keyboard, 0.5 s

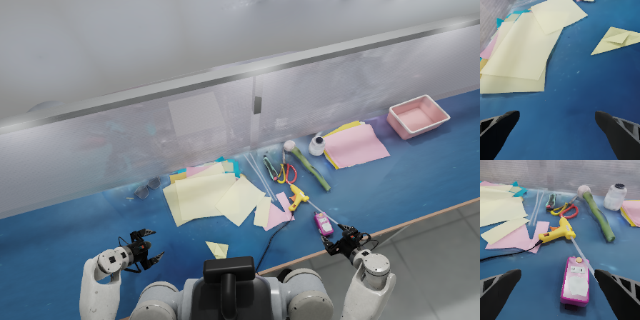R 357 1158 377, -36 56 75, 89 -3 45, 82. L -346 1178 339, 46 75 49, 44 28 -85, 82. Camera 1306, -1 85 53, 100 1 0

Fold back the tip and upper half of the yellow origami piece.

L> d24 f6 w3 e9 j5
